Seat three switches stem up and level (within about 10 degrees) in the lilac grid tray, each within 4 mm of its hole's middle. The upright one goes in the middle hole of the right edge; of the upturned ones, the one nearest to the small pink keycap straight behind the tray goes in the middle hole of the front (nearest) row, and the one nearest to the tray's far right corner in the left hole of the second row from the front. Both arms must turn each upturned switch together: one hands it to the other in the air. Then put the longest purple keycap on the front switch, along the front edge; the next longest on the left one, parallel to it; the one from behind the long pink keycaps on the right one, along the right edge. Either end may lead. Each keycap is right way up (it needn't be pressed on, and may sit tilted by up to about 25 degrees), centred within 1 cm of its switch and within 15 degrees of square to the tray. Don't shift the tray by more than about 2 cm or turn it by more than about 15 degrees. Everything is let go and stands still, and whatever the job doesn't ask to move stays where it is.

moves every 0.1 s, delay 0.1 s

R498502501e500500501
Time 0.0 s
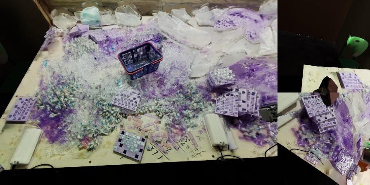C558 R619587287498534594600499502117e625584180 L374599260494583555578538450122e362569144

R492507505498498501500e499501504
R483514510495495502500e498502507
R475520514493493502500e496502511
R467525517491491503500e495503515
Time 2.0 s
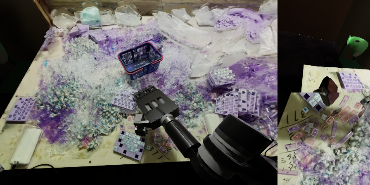C558 R508632290424565497541551576117e607582229 L374599260494583555578538450122e362569144

R466495486495488504500e493491520
R471494488496490504500e494492518
R477494490496492503500e495492515
R483494492497494502500e496494512
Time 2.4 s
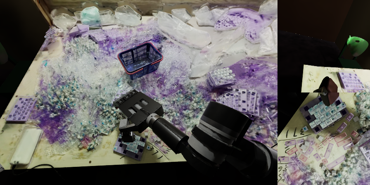C558 R494630283423560478524559577117e604578237 L374599260494583555578538450122e362569144

R488496495498495502500e497496508
R493498498499497501500e499497505
R498499499e499499502
hold
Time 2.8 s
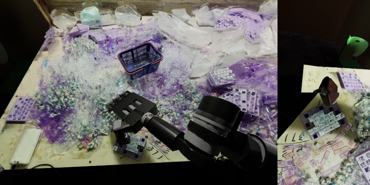C558 R489628281423558472518561577117e602576240 L374599260494583555578538450122e362569144

hold
hold
hold
R500500501500500500460
R500500501500500500460
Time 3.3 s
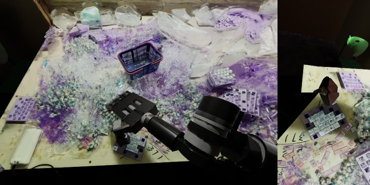C558 R489628281423558472518562577097e602576240 L374599260494583555578538450122e362569144

R500500500500500500469
R500500500500500500467
hold
hold
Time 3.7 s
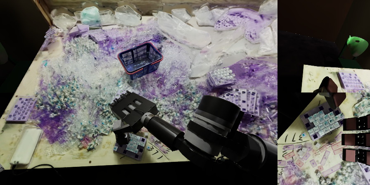C558 R489628281423558472518561577045e602576240 L374599260494583555578538450122e362569144

hold
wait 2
R500500500500500500487
R500500500500500500487
hold
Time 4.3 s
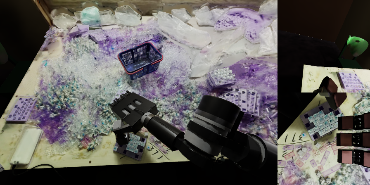C558 R489628281423558472518561577031e602576240 L374599260494583555578538450122e362569144

hold
hold
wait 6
R499500499e500501498
R495502498501498501500e498502496
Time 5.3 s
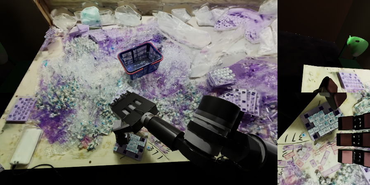C558 R489628281423558472518561577031e602576240 L374599260494583555578538450122e362569144

R489504497501496502500e496503492
R485505496502494503500e492505488
R481505495503493504500e491506485
R479507495503494504500e488506482
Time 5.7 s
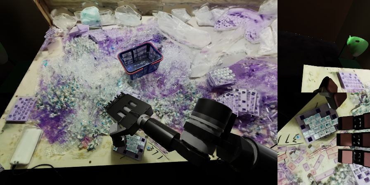C558 R484630280424556468510559580031e600578236 L374599260494583555578538450122e362569144

R477507497504495506500e486506479
R477506498505495507500e486506477
R479507499506497506500e485505476
R481507501507500507500e485505475
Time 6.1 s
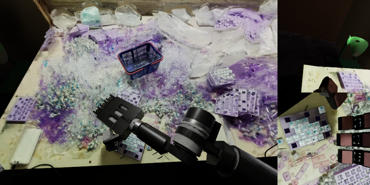C558 R474632279422552466498552585031e595580227 L374599260494583555578538450122e362569144

R486507504509501507500e485504473
R492509506509504505500e485503473
R497511506507507504500e484501473
R501511505507508504500e486500476
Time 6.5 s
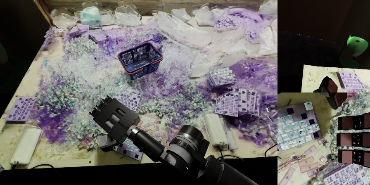C558 R469635283416549477497539592031e589582215 L374599260494583555578538450122e362569144

R508512506508509502500e488500477
R512514504507510500500e488499478
R515514501506510498500e489498480
R516512500504509498500e491498483
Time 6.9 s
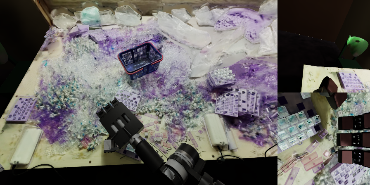C558 R473640286413550495510526596031e583582206 L374599260494583555578538450122e362569144

R514511499503508498500e493498487
R511509498503506498500e494498490
R506505497501503499500e497499494
R502502499e499500498
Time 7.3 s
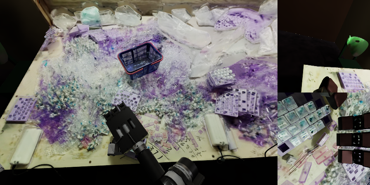C558 R479644286415552507521521596031e581581200 L374599260494583555578538450122e362569144

hold
hold
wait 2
R500501500
R500502499
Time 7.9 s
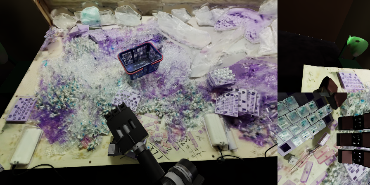C558 R479644286415552508521521596031e580581200 L374599260494583555578538450122e362569144

R500502499
R500502500
R499502500
R499503499
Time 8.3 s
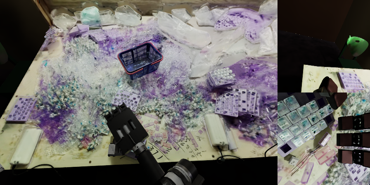C558 R479645286415552508521521596031e580581200 L374599260494583555578538450122e362569144

R500503499
R500502500
R500502500
R500502500
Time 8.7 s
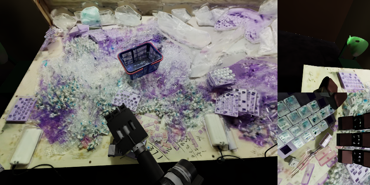C558 R479646285415552508521521596031e580581201 L374599260494583555578538450122e362569144

R500502500
R500502500
R500502500
R500503500
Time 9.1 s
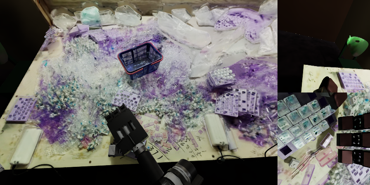C558 R479647285415552508521521596031e579580201 L374599260494583555578538450122e362569144

R500503500
R500502500
R499502500
hold
